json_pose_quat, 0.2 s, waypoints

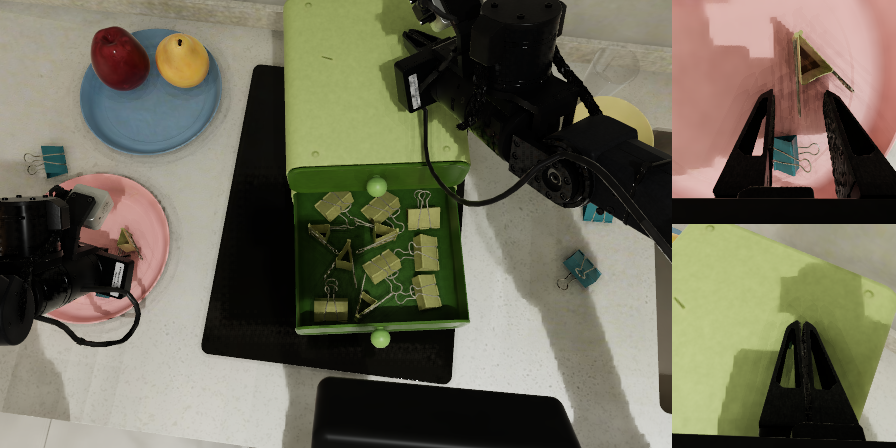R 529 -12 238, 74 45 -50, 52 -85 0, 0. L 314 347 25, 42 -8 -90, -19 -98 0, 28. Camera 170 40 760, 28 2 -96, 9 -100 0
{"right": {"position": [0.529, -0.012, 0.238], "rotation": [0.135, -0.834, -0.233, -0.482], "gripper": 0.000}, "left": {"position": [0.314, 0.347, 0.025], "rotation": [0.020, 0.971, -0.092, 0.218], "gripper": 0.028}}

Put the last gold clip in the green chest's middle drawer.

{"right": {"position": [0.528, -0.012, 0.238], "rotation": [0.135, -0.836, -0.234, -0.477]}, "left": {"position": [0.313, 0.347, 0.022], "rotation": [0.017, 0.972, -0.094, 0.213], "gripper": 0.000}}
